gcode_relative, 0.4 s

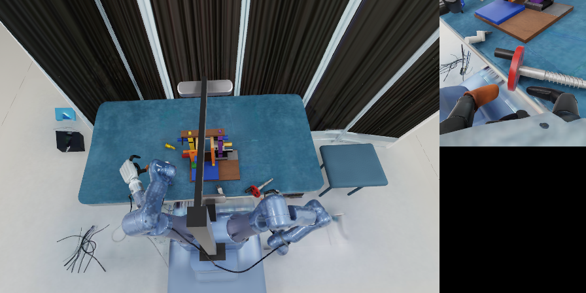R 182 -270 56, 50 75 -44, 76 -62 -20, 33, tips 2 99 114, -8 128 135, -13 79 74, -29 85 66, -47 88 59. L 352 346 189, 69 -53 -50, 70 68 24, 51, tips 0 95 122, 14 141 136, 23 76 91, 36 82 75, 55 87 71. Camera -157 -29 1265, 47 -2 -88, -5 -100 -1

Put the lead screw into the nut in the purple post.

T1 G91 G1 X12.1 Y17.1 Z-10.1 A0.2 B0.0 C0.0 S30.4
T2 G91 G1 X0.0 Y0.0 Z0.0 A0.0 B0.0 C0.0 S56.8
